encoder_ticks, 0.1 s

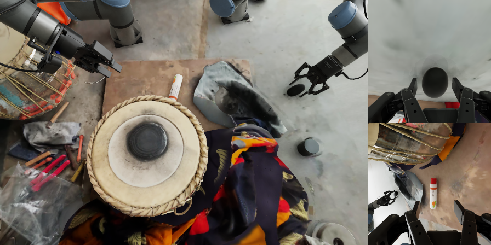R joints -102 -76 -128 -53 130 19, 394 -323 247, 30 60 -74, -34 -66 -67, 62. L joints -47 -116 -113 -63 56 -54, 522 382 17, 15 -62 -77, 97 24 0, 63. Camera 795 -213 755, -33 10 -94, 27 96 1
887,1185,586,1450,3531,2268,62,1516,724,759,1332,2689,1430,63

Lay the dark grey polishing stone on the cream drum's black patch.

887,1185,586,1450,3531,2268,62,1516,724,758,1333,2688,1429,21
